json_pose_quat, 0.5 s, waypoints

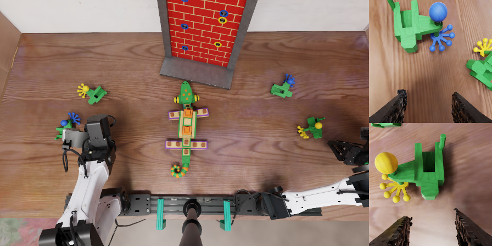R 206 -516 65, 68 38 -63, 6 -88 -47, 39. L 246 370 92, 48 59 -64, 86 -19 48, 38. Camera 0 21 873, 34 1 -94, 0 -100 -1
{"right": {"position": [0.206, -0.516, 0.065], "rotation": [0.238, -0.899, 0.062, -0.362], "gripper": 0.039}, "left": {"position": [0.246, 0.370, 0.092], "rotation": [0.046, -0.646, -0.636, -0.420], "gripper": 0.038}}

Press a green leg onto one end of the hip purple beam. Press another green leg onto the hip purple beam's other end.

{"right": {"position": [0.207, -0.511, 0.059], "rotation": [0.251, -0.897, 0.065, -0.357], "gripper": 0.037}, "left": {"position": [0.238, 0.398, 0.068], "rotation": [0.075, -0.588, -0.681, -0.431], "gripper": 0.037}}
